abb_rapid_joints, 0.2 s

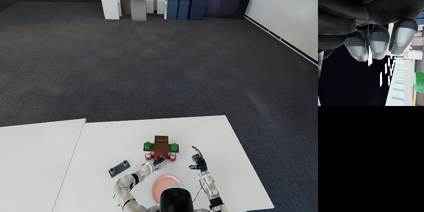R joints 2 -45 8 -13 43 -10 3, 302 -134 258, 16 95 28, -95 22 -22, 83, tips -25 -41 123, -24 -153 118, -1 -82 78, 13 -84 73, 29 -89 66. L joints -55 40 -93 20 94 28 15, 386 21 82, 81 -4 -59, -4 -100 1, 17, tips 22 76 131, 19 105 130, 20 80 82, 32 83 75, 44 86 63. Camera -127 66 1125, 68 -3 -73, -1 -100 3
T_ROB_R: MoveAbsJ [1.8,-44.6,8.1,-13.1,42.9,-9.9,2.8], vmax, fine, tool0;
T_ROB_R: g_MoveTo 83.4;
T_ROB_R: Set_thumb [-25.1,-41.3,123.2];
T_ROB_R: Set_index [-24.2,-152.6,117.5];
T_ROB_R: Set_middle [-1.3,-82.2,77.7];
T_ROB_R: Set_ring [13.1,-84.3,73.3];
T_ROB_R: Set_little [28.5,-88.5,66.4];
T_ROB_L: MoveAbsJ [-55.4,39.7,-93.1,19.9,93.5,27.7,15.3], vmax, fine, tool0;
T_ROB_L: g_MoveTo 16.8;
T_ROB_L: Set_thumb [21.8,76.3,131.1];
T_ROB_L: Set_index [19.3,105.4,130.2];
T_ROB_L: Set_middle [19.5,80.1,82.4];
T_ROB_L: Set_ring [32.2,82.6,74.5];
T_ROB_L: Set_little [44.3,85.6,63.1];

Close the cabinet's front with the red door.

T_ROB_R: g_MoveTo 85.6;
T_ROB_R: Set_thumb [-24.8,-41.9,123.5];
T_ROB_R: Set_index [-23.9,-152.1,117.9];
T_ROB_R: Set_middle [-1.3,-82.2,77.8];
T_ROB_L: MoveAbsJ [-55.2,39.6,-93.3,19.8,93.4,27.5,15.2], vmax, fine, tool0;
T_ROB_L: g_MoveTo 0.0;
T_ROB_L: Set_thumb [21.7,76.0,131.3];
T_ROB_L: Set_index [19.3,105.3,130.2];
